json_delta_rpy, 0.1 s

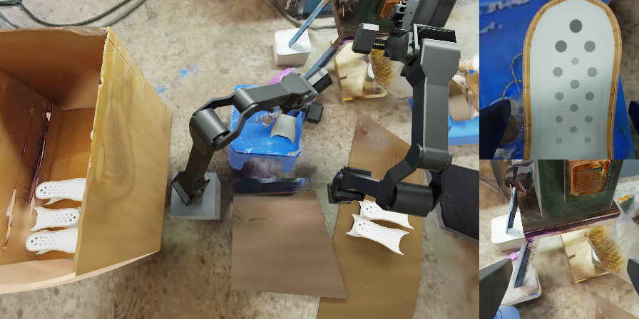R 351 -294 279, 74 -12 -66, -17 -99 0, 85. L 269 -82 41, 28 -7 -96, -28 -96 -1, 86. Camera -129 65 844, 28 2 -96, 1 -100 -2

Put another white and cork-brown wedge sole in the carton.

{"left": {"position": {"x": 1.0, "y": 0.1, "z": -5.0}}}
